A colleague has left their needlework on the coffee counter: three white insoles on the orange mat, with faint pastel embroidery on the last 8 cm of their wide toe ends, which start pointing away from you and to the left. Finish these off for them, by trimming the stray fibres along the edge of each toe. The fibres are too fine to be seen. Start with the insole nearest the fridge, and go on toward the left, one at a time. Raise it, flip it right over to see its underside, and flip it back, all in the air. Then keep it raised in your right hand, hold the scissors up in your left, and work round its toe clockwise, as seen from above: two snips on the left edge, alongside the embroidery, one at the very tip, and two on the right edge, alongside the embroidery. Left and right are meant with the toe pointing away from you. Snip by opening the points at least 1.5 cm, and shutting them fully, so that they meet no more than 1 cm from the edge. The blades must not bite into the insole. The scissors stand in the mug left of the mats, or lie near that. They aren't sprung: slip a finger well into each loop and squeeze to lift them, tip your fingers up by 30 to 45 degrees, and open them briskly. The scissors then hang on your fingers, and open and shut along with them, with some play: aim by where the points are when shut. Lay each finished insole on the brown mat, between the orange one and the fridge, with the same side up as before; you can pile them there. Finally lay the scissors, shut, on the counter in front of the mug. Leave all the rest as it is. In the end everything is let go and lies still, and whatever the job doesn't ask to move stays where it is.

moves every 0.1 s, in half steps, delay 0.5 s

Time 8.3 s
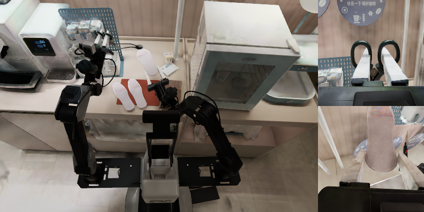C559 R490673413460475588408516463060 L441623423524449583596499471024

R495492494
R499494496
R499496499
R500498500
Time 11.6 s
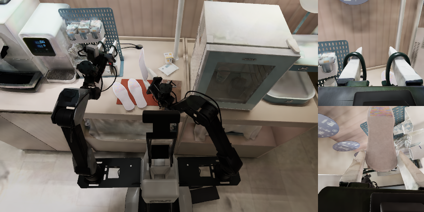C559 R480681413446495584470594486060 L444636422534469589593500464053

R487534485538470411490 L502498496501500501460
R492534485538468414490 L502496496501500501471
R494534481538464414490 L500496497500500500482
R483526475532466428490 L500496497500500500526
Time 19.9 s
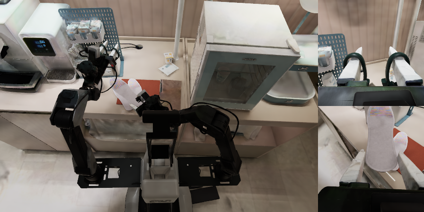C559 R468695377435541564570500572060 L445639421537475590593499462052

L500500500500500500460
L500500500500500500471
L500500500500500500482
L500500500500500500482
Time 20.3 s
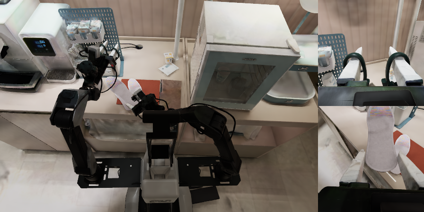C559 R465692377434541563569500572060 L445639421537475590593499462053

L500500500500500500482
R481514503 L500500500500500500526
R463526509 L500500500500500500526
R454524509 L500500500500500500519
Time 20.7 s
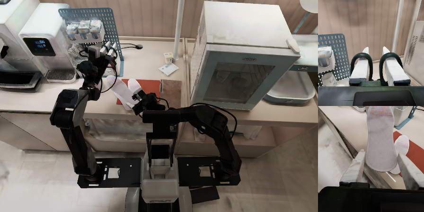C559 R466691378434541563569500572060 L445639421537475590593499462028

R457516509
R478490506
R500472508
R510474508
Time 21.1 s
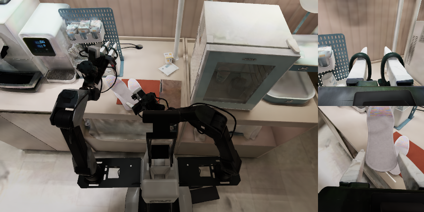C559 R464691378434540563569501572060 L445639421537475590593499462042

R508478506
R507490505 L500500500500500500460
R501496501 L500500500500500500460
L500500500500500500471
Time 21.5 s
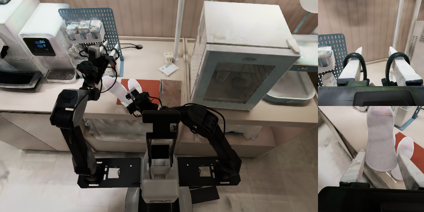C559 R458693380435542563569500572060 L445639421537475590593499462053

L500500500500500500482
L500500500500500500482
L500500500500500500482
hold
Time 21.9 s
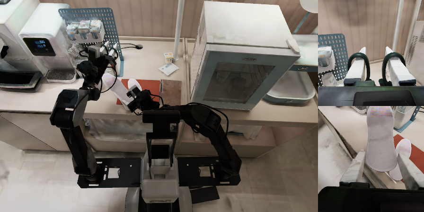C559 R460690381434541563569500572060 L445639421537475590592499462034

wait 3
R503510500
R506520500
R520540501500504500490
R534560505500506497490
R567566515499522496490
R595564525500538497490
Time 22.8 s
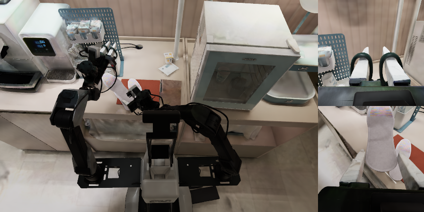C559 R460690381434541563569500572060 L445639421537475590592499462028

R606562525500544497490
R608556527499544499490
R608554527499544499490
R611554527500546497490
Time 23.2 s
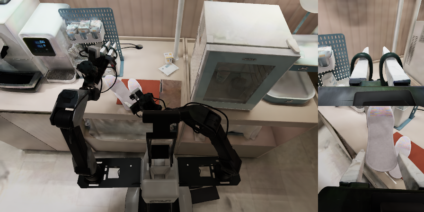C559 R464696382436540566572500569060 L445639421537475590592499462028

R609558525500544497490
R608564524500544497490
R604564522499542496490
R597562520499538496490
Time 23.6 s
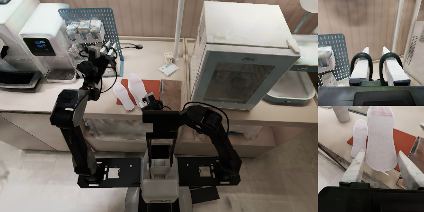C559 R484707387459540582590500544060 L445639421537475590592499462028

R567556515500526497490
R542556508499514499490
R524554500
R519552497
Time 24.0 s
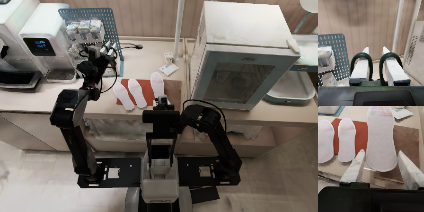C559 R505717393487539591599500514060 L445639421537475590592499462028

R514544498
R511536498
R507520499499500499517
R506510500499500499517
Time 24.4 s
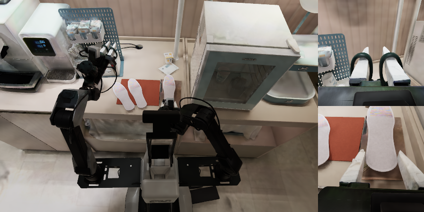C559 R516727396501539592600499499060 L445639421537475590592499462028

R504504499499500499512
R504504499
R503504497
R503504497
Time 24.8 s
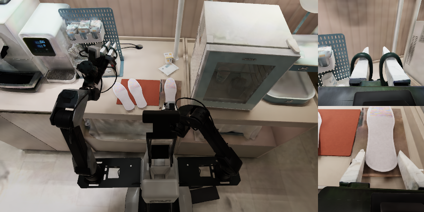C559 R518733396502539592600499498062 L445639421537475590592499462028

R501504499
hold
hold
hold
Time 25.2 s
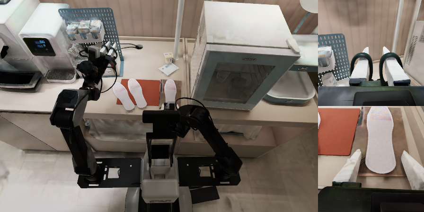C559 R518734396503539592600499498075 L445639421537475590592499462028

hold
R501490499
R501478499
R494448497
R490424495503498503500
R449430500504486504500
R409448504503476506500
R378474505500468503500
R368484506500466503500
R364490507500466503500
